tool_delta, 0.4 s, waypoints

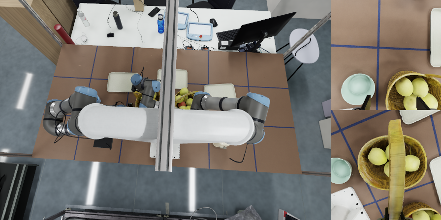R -121 1324 503, 25 97 -7, 40 -4 91, 21. L -277 1373 390, 5 97 23, 5 -23 97, 87. Camera 1587, 0 96 29, 100 0 0

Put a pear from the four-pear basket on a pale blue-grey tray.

R500500500500500500480 L475525564495493457500
